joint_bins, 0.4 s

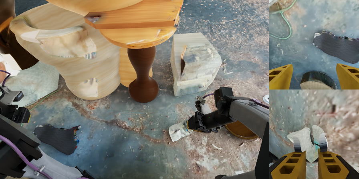R joints -7 91 47 -46 -32 -3, 247 -171 46, 5 53 -85, -5 -85 -53, 14. L joints 55 109 102 -76 0 52, 217 547 171, 7 11 -99, 7 -99 -11, 70. Camera -4 13 712, 56 9 -82, 5 -100 -8

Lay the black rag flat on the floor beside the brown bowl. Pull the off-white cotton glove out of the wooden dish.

114 139 131 123 122 109 28 128 128 128 128 128 128 192
